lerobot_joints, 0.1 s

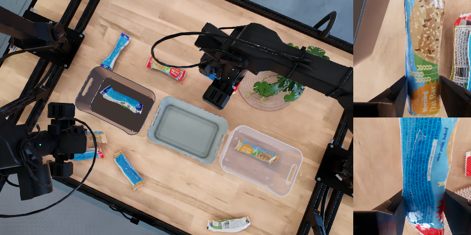R joints -12 128 104 -69 0 -4, 92 -49 52, -1 -4 -100, 99 -16 0, 31. L joints -56 103 67 -61 -9 -78, -225 281 53, 18 -6 -98, -92 -35 -15, 31. Camera -120 17 697, 9 4 -99, 41 -91 0
{"right_j1.pos": -11.9, "right_j2.pos": 128.0, "right_j3.pos": 104.4, "right_j4.pos": -68.8, "right_j5.pos": 0.1, "right_j6.pos": -3.5, "right_grip.pos": 39, "left_j1.pos": -55.7, "left_j2.pos": 102.8, "left_j3.pos": 66.9, "left_j4.pos": -60.5, "left_j5.pos": -8.7, "left_j6.pos": -77.6, "left_grip.pos": 38}

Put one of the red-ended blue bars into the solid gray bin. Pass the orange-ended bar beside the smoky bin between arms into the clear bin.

{"right_j1.pos": -10.2, "right_j2.pos": 127.1, "right_j3.pos": 113.6, "right_j4.pos": -78.8, "right_j5.pos": 0.1, "right_j6.pos": -1.7, "right_grip.pos": 0, "left_j1.pos": -55.2, "left_j2.pos": 101.9, "left_j3.pos": 76.4, "left_j4.pos": -70.8, "left_j5.pos": -8.7, "left_j6.pos": -77.3, "left_grip.pos": 0}
